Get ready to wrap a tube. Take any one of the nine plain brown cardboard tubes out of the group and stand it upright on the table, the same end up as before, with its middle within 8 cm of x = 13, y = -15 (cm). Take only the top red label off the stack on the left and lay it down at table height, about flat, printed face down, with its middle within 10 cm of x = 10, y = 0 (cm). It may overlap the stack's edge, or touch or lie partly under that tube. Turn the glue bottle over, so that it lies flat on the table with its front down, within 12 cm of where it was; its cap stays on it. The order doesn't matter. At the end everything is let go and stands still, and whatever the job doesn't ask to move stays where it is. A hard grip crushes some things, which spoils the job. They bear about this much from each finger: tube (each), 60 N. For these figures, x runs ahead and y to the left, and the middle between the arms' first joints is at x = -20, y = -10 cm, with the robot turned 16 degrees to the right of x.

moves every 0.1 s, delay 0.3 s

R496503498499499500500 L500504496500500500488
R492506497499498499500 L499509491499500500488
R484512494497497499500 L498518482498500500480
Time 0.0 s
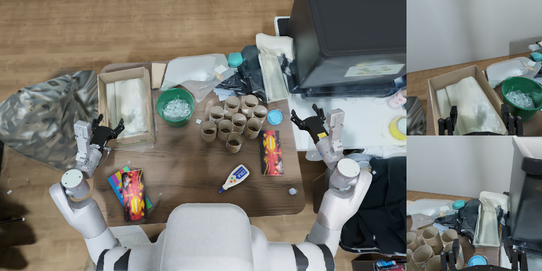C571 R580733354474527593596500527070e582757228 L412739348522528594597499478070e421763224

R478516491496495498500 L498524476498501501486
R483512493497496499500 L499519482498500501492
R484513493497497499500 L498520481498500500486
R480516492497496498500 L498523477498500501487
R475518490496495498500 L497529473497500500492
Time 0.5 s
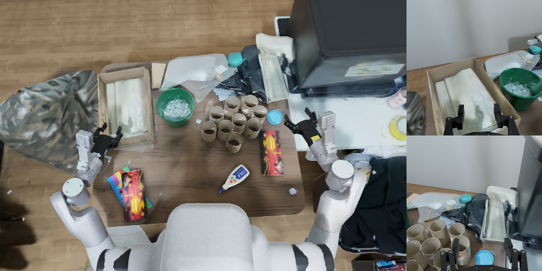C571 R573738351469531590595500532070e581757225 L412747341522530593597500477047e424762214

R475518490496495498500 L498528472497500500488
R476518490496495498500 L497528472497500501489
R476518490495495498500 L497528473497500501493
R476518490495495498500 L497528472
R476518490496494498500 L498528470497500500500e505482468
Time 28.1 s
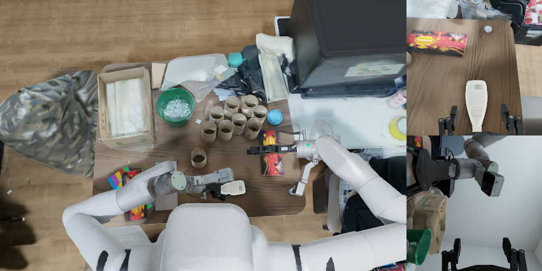C571 R531728315400500496501402482066e626698251 L515774295570571511516500401069e396740262

L497495502
R500502500 L498494501
L497494501
L498495502e496490506
L499498502e497491506
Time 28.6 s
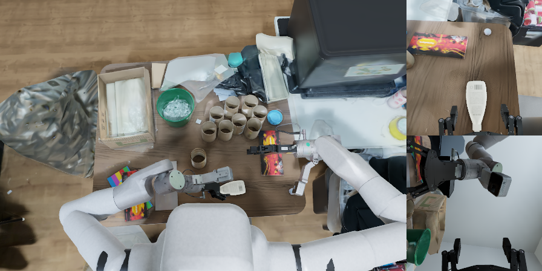C571 R531728315400500496501402482066e626697252 L514770294570571511516499401069e394737265

L498500503
hold
hold
hold
hold
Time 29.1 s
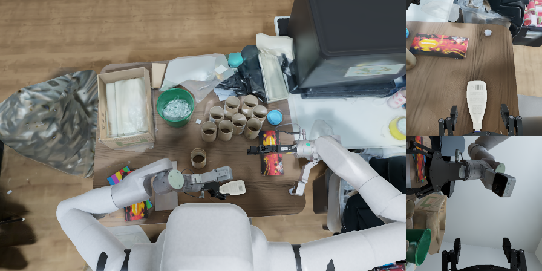C571 R531728315400500496501402482066e626696252 L513768295570571511516500401069e393735266

hold
hold
hold
hold
hold
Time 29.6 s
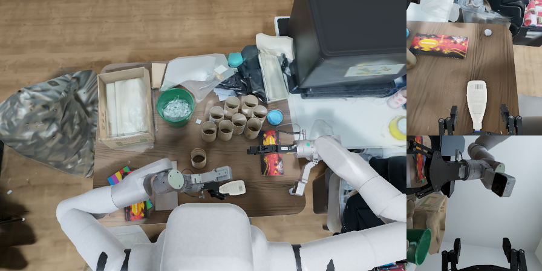C571 R531728315400500496501402482066e626696252 L513769295570571511516500401069e393734266

hold
hold
hold
hold
hold
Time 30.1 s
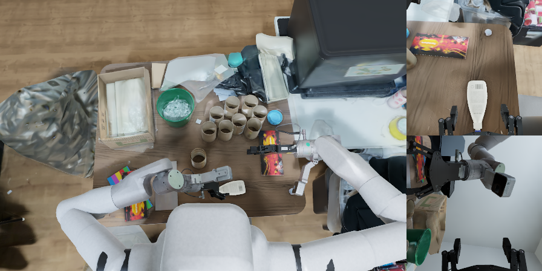C571 R531728315400500496501402482066e626696252 L513769295570571511516500401069e393734266

done
